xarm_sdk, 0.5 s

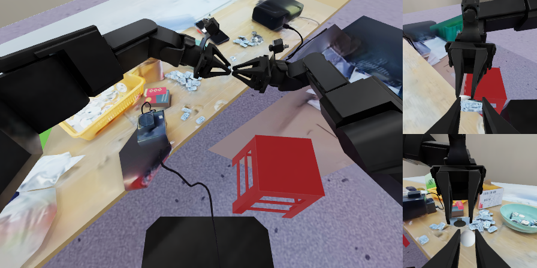R 650 -80 102, 12 99 4, 99 -11 -3, 18. L 643 -48 119, -4 -92 -38, -100 3 3, 26. Base. Camera 219 24 479, 49 0 -87, 0 -100 0
right.set_servo_cartesian([650.0, -79.8, 102.0, -41.7, -87.2, -54.9])
right.set_gripper_position(155)
left.set_servo_cartesian([642.6, -48.5, 118.9, 175.4, -67.3, -87.6])
left.set_gripper_position(224)
base.move(0.0, 0.0, 0.0)

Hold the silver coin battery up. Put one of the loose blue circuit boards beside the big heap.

right.set_servo_cartesian([696.2, -102.8, 76.0, -152.8, -69.6, 34.9])
right.set_gripper_position(0)
left.set_servo_cartesian([662.0, 13.0, 91.9, 173.9, -40.4, -67.9])
left.set_gripper_position(171)
